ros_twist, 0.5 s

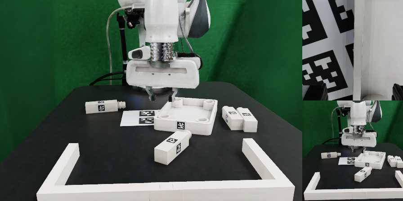R 318 -10 67, 0 0 -100, 37 93 0, 40. Camera 1018 -99 274, -95 8 -29, 9 100 -2

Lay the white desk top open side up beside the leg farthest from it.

twist: {linear: {x: -0.003, y: -0.001, z: -0.007}, angular: {x: 0.00, y: 0.01, z: -0.03}}
gripper: {position: 0.040}
